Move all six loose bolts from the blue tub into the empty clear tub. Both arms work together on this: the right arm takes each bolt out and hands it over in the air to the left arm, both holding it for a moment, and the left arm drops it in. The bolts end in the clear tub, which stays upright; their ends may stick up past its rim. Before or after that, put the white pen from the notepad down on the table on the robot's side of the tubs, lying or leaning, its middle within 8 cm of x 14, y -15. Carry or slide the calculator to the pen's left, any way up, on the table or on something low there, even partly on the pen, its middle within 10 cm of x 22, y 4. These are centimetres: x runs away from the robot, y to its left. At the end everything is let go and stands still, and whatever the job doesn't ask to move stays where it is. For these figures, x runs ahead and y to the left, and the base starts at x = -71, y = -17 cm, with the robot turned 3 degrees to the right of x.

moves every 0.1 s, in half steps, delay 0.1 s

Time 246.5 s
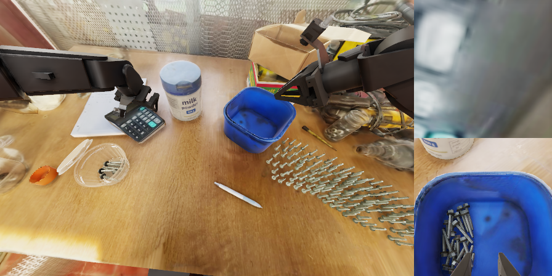C559 R546557315451575544567500574020e636535255 L438598343499599516403494525099e391513289

L473494486500494498500
L471496490500492498500
L469496492500492500500
L469496492500492500500
L469496492500492500500
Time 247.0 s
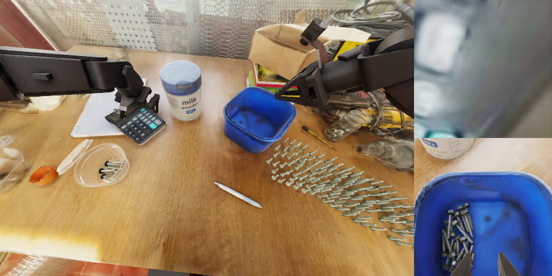C559 R546557315451575544567500574020e636535255 L439598341499599516403495525099e390513288

L469496492500494500500
L476496496
L488496499
L496496500
L498496500
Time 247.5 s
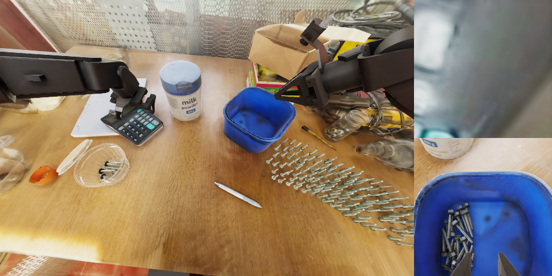C559 R546557315451575544567500574020e636535255 L435598341499599516403495522099e388513286

L498496500
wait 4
L509496481498500498500
L522496463498500496500
L533496452498502494500
L541496449496504494500
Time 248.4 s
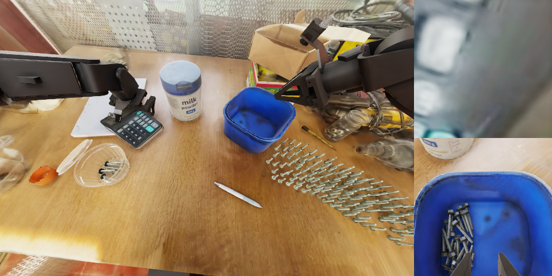C559 R546557315451575544567500574020e636535255 L436598336499599515402496521099e387513285

L545498451496502494500
L547500455496502494500
L551504457494504494500
L556506460496506494500
L566514464496506494500
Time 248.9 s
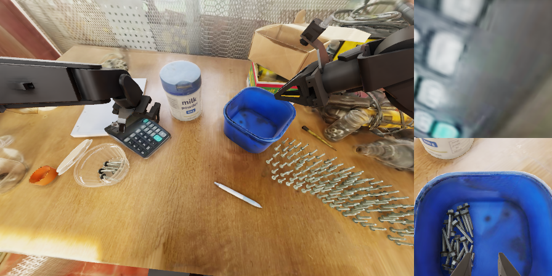C559 R546557315451575544567500574020e636535255 L443597326502599512402500519099e387514285

L574522463494508494500
L584516467494512496500
L594514458492516495500
L599514452490516495500
L590508458494512496500
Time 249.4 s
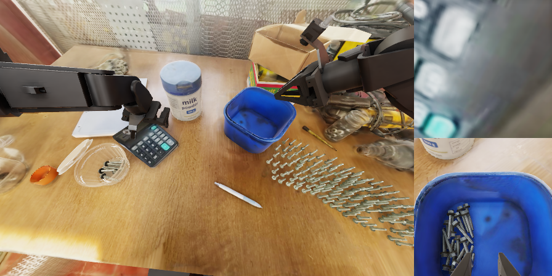C560 R547558312450575543566500575020e638536254 L454600315504599510401502515100e392519283

L585498472498512496500
L583498471496512496500
L583502465494510496500
L583500463496508496500
L580502459496508496500
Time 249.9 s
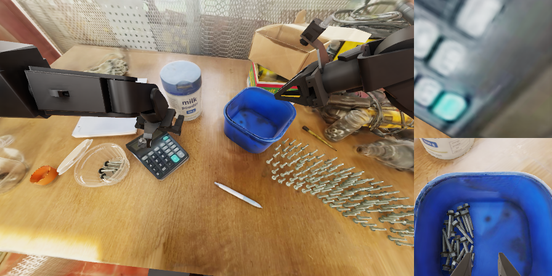C560 R547558312450575543566500575020e638536254 L467601308504600507401502514100e401526290

L582502455494510496500
L578502455494506496500
L578500457494506496500
L574500459494504496500
L569498463496504496500
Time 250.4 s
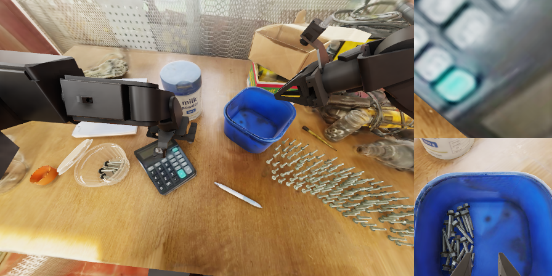C560 R547558312450575543566500575020e638536254 L476601301502600504401502511100e409532296

L561498467496506496500
L549496480500504498500
L540490506504504498500
L531492513
L525484519
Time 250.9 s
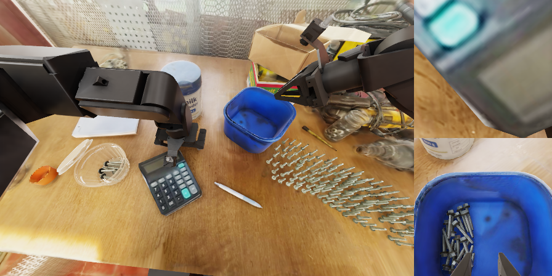C559 R546557315451575544567500574020e636535255 L482600300504600501401503512100e415531305

L528474524
L526442526504504496500
L525422512503504492500
L526426498503504480500e479436491
L520436501504504470500e456434477
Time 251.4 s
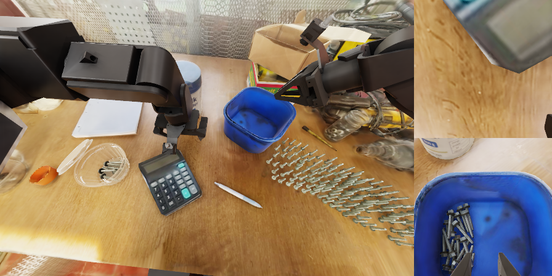C559 R546557315451575544567500574020e636535255 L485590302509600499401509513100e414522305

L495446514504498472500
L488456505500496474500
L498464500501500478500
L504468502503502482500
L502480504503500490500
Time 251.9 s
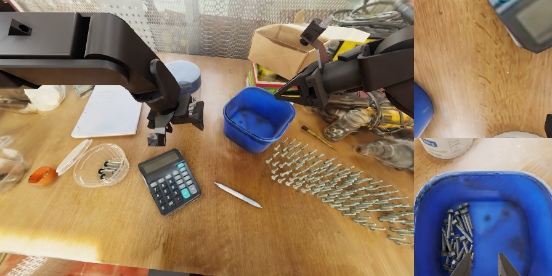C559 R546557315451575544567500574020e636535255 L486578303533594500406533513100e402513298

L500490502e496486496
L504494502e502486502
L500496502
hold
hold
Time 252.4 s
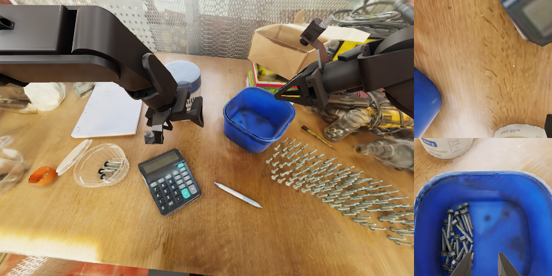C559 R546557315451575544567500574020e636535255 L486576303535594501407535513100e400511297

hold
hold
hold
hold
hold
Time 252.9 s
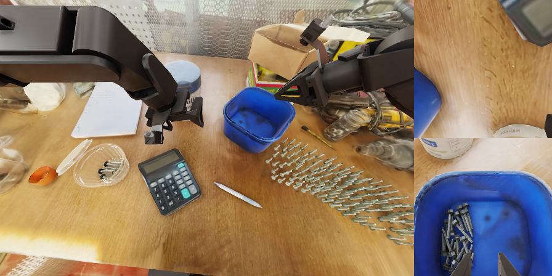C559 R546557315451575544567500574020e636535255 L486577303535594501407535513100e400511297

hold
hold
hold
hold
hold
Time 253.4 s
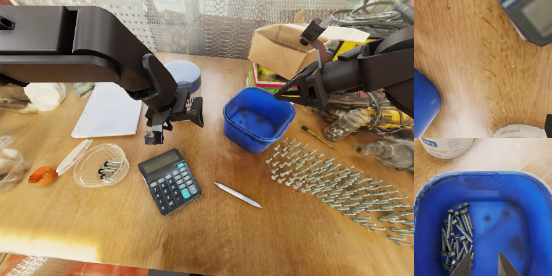C559 R546557315451575544567500574020e636535255 L486577303535594501407535513100e400511297

done
